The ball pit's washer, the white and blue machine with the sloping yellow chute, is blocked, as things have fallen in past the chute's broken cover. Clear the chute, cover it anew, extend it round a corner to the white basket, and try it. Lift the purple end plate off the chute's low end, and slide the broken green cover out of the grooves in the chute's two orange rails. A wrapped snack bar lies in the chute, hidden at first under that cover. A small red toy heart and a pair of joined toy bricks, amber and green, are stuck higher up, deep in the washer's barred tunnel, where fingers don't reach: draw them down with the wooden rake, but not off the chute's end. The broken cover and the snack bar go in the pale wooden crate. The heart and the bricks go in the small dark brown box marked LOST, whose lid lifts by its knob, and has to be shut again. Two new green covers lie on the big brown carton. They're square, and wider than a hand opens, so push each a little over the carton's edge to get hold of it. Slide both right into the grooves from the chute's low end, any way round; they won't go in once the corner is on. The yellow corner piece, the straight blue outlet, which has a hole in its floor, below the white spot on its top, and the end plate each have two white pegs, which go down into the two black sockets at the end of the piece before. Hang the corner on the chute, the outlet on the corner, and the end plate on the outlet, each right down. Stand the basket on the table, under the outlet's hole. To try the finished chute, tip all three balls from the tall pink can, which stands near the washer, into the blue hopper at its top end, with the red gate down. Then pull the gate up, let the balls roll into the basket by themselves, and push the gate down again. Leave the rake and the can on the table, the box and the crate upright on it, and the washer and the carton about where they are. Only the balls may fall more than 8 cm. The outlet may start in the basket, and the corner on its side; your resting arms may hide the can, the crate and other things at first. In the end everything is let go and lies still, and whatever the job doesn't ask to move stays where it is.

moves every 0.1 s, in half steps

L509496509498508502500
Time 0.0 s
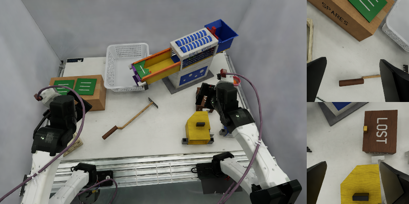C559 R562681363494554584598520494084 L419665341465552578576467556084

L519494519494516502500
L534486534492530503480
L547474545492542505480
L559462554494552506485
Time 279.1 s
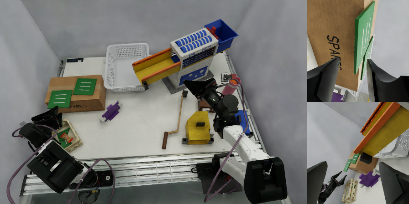C559 R538662371444484581533586540082 L379701357475530592496405530044

L502488506504504502500
L502490504
L502490504
L500490504
L500490504
L500490504
L500490506
L500490506
L500490504
L500490504
L500488504
L500488504
L500488504
L500488504
L500490504
L500490504
L500488504
L500488504
L500490504
L500488504
L500488506
L500490504
L500488504
L500488504
L500488506
L500490506
L500488504
L500488504
L500490504
L500490504
L498488504
L500488504
L500488504
L500488504
L500488504
L500488504
L500490504
L500488504
L500488504
L500488504
L500490504
L500490504
L500490504
L500488504
L500490504
L500488504
L500488504
L500490504
L500490506
L500488504
L500488504
L500490504
L500490504
L500488504
L500488504
L500488504
L500488504
L500490504
L500490504
L500488504
L500488504
L500490506
L497490514508502504500
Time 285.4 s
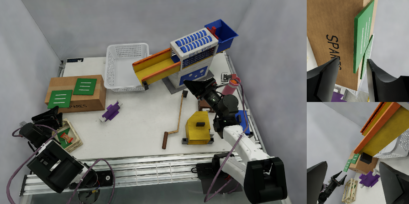C559 R538662371444484581533586540082 L379701357476529593496404529044

L495490522512502505500
L492490530516502505500
L492490532518502503500
L490484527520500505500
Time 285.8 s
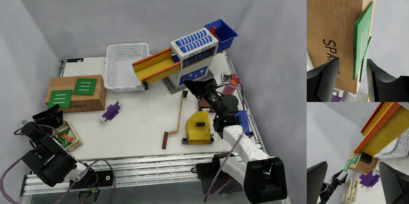C559 R538662371444484581533586540082 L379702361478525594496403525044

L491482523520500505500
L493478520518500507500
L493478518518500507500
L495480518518498505500
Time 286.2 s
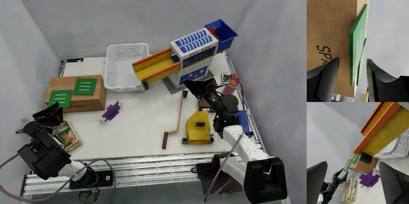C559 R538662371444484581533586540083 L378701364478518596497402518044

L495484518516498505500
L495482516514498505500
L493476516512498505500
L493476510510496505500
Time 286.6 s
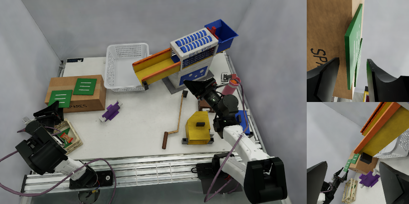C559 R538662371444484581533586540083 L378700366479513597497401513044

L494480508506496504500
L492484505504496504460
L490488505502496504460
L490488503502496504468
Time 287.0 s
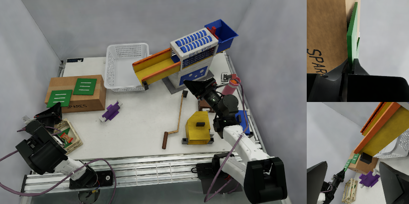C559 R538662371444484581533586540083 L378699366479512597498401511005

L490492503502496502495
L490492503502496502495
L490494503500496500495
L492494503
L492494503
L492494503
L490494503
L490494503
L490494503
L490494503
L490494503
L490494503
L492494503
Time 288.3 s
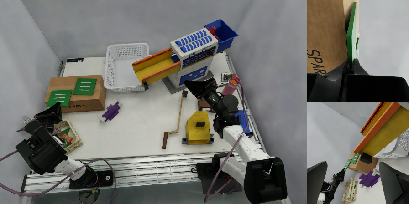C559 R538662371444484581533586540083 L378698367479511597499401511005

L492496503
L494496502
L494496502
L496496502
L496496502
L496496500
L496496500
L496496500
L496496500
L496496500
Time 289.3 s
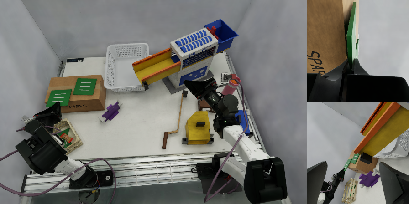C559 R538662371444484581533586540083 L378698367478511597499401511005

L496498500
hold
hold
hold
L498478502
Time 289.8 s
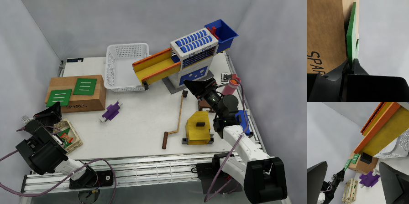C559 R538662371444484581533586540083 L378698367478512597498401511005

L498458502
L500434502
L504412506504504504495
L527400520508516503495
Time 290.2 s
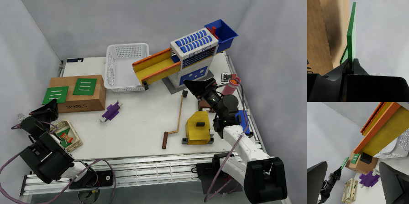C559 R538662371444484581533586540083 L376689367476511596498401511005

L550398533508528501495
L575424545508540497495
L591446546508548497495
L578468533508544497495
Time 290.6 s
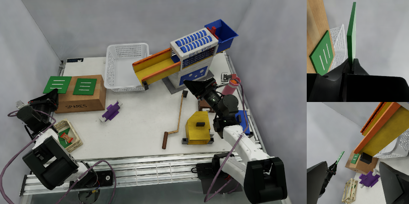C559 R538662371444484581533586540083 L385677374489508599499400508005

L582480531508546497495
L584484533510548499495
L572486529510542501495
L582480527514546503495
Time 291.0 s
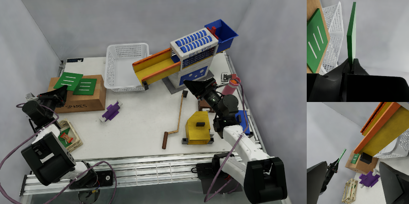C559 R538662371444484581533586540083 L395678379507508599496400508005

L587474524516550503495
L571472519518542505495
L581476517518546505495
L589478512518550505495
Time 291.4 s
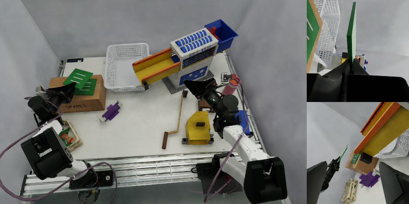C559 R538662371444484581533586540083 L404677382522505597495400507005

L576478509516542505495
L584480505516546505495
L588484502516550505495
L570486500516542505495
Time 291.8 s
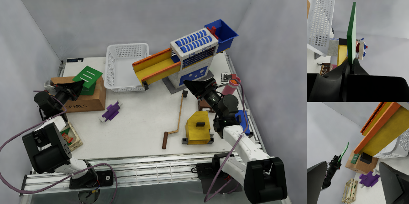C559 R538662371444484581533586540083 L416675385542501591495400504005

L578492497514546505495
L587494491514548503495
L571492490514540505495
L579496491514544505495
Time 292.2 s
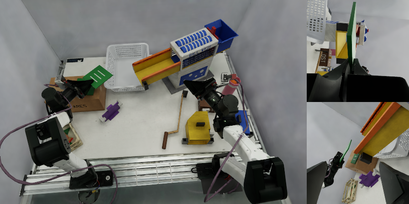C559 R538662371444484581533586540083 L426676385556499583494400503005

L585498487514546505495
L573498491514540505495
L581500493512540503495
L583500493512538503495
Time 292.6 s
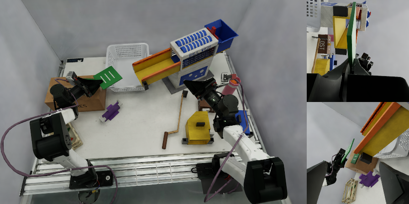C559 R538662371444484581533586540083 L438676385570497571494400502005

L584500497512536503495
L562500496512528505495
L554500497510522505495
L542498501510516503495
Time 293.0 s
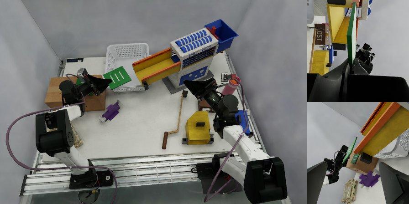C559 R538662371444484581533586540083 L448676386578496563494400502005

L540500505510512503495
L538504504508512503495
L532506504506510502495
L520502507508506503495
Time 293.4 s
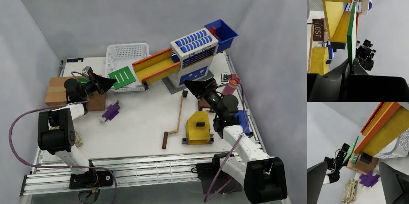C559 R538662371444484581533586540083 L455675386582496558494400501005

L515502509508502503495
L515504509506502502495
L517506511506502502495
L519506511506502502495
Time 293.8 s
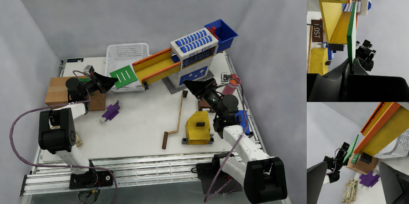C559 R538662371444484581533586540083 L456675387582495558494400500005

L515508509506502502495
L507510508
L502510506
L502510506
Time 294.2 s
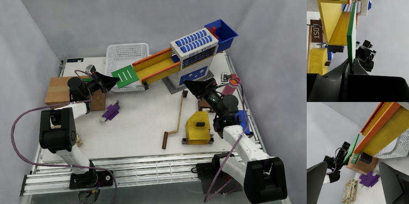C559 R538662371444484581533586540083 L458675387582495558494400500005

L502508504506502504495
L502508504506502504495
L502508504506502502495
L502508504506502502495
L500506504506502502495
L502506504506502502495
L502506502506502502495
L502506502506502502495
L502506502506502502495
L502506502506502502495
L502506502506502502495
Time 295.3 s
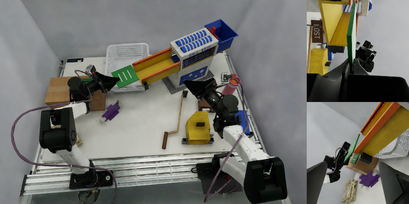C559 R538662371444484581533586540083 L458675387582496558494400501005

L502506502506502502495
L502502502506502502495
L502496500508502503495
L502494498506502502495
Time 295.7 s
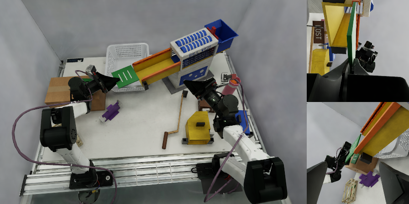C559 R538662371444484581533586540083 L458676388582496558495400500005

L502494496
L502496496
L502496496
L500496496
L502496496
L502496496
L500496496
L506496498
L510496501
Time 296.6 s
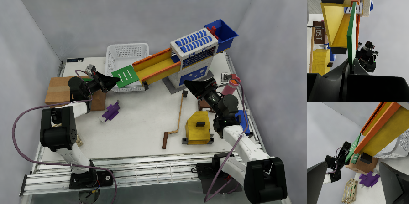C559 R538662371444484581533586540083 L458676388582496557496400499005

L514496501
L514498503
L514500505
L511502509
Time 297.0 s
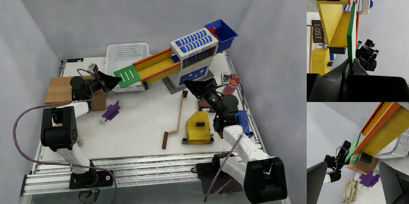C559 R538662371444484581533586540083 L461675388583495556496400497005

L511502511
L509504511
L509504511
L513504511
L511504511
L511504511
L511504511
L511504511
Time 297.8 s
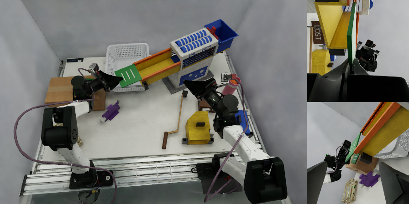C559 R538662371444484581533586540083 L461675388583495556496400496005

L511504511
L511504511
L511504511
L511504511
L503504508
L496504508
L490506503
L484506501
L480506499
L480506497
L488506497
L494506500
L502506502
L504506502
L508506504
L509506509
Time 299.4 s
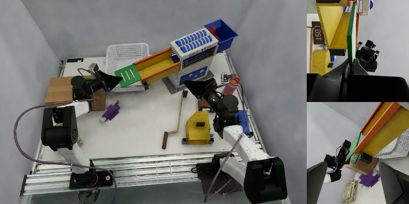C559 R538662371444484581533586540083 L461675389583495556496400496005

L511506511
L513504511
L507504508
L504504506
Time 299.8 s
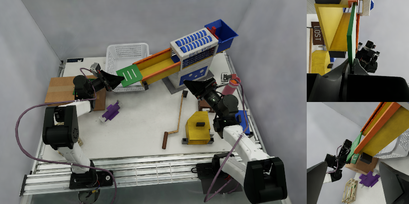C559 R538662371444484581533586540083 L463676389583495556496400497005

L500502506
L498502504
L498502504
L498502504
L498502504
L498502504
L498502504
hold
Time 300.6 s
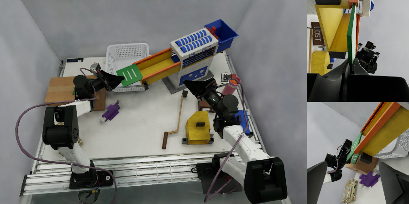C559 R538662371444484581533586540083 L463676390583495556496400497005

hold
hold
L506502504
L512502505500498498495
L514502507
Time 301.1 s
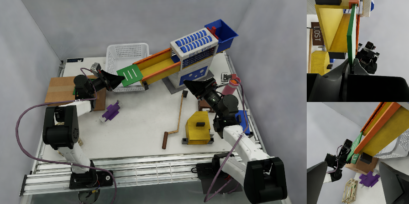C559 R538662371444484581533586540083 L464676390582495557496400498005

L516502507
L516500507
L514500507
L516500507
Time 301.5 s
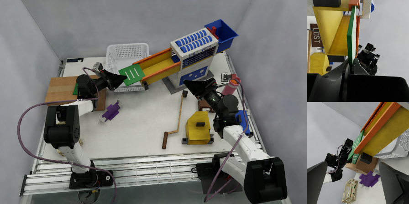C559 R538662371444484581533586540083 L466676391582495557495400498005

L516500507500498498495
L516500505
L516500507
L516500507
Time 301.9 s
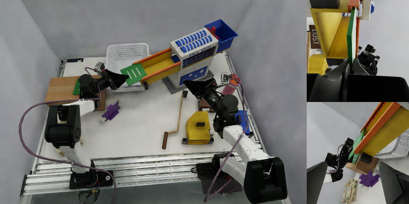C559 R538662371444484581533586540083 L469676392581495558495400498005

L516500507
L516500507
L516500507
L515500509
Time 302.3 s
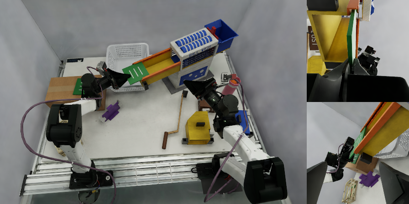C559 R538662371444484581533586540083 L471676393581494558495400498005

L515500509
L515500509
L516502507
L516502507
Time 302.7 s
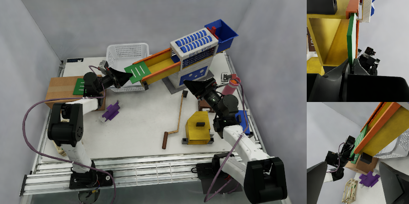C559 R538662371444484581533586540083 L474675394581495558495400498005

L516502507
L516500507
L516500507
L516502507502500498495
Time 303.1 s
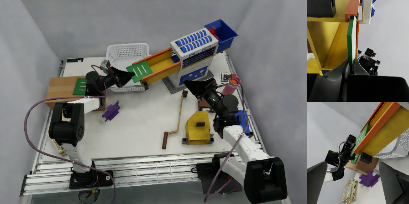C559 R538662371444484581533586540083 L476675395581495558495400498005

L516502507
L516500507
L516500507
L516500507
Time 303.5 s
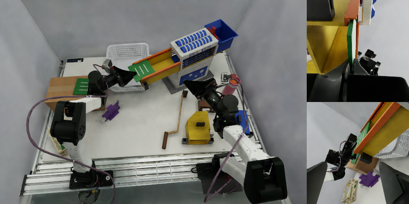C559 R538662371444484581533586540083 L478675397581494558494400497005

L516500507
L516500507
L516500507
L516500507
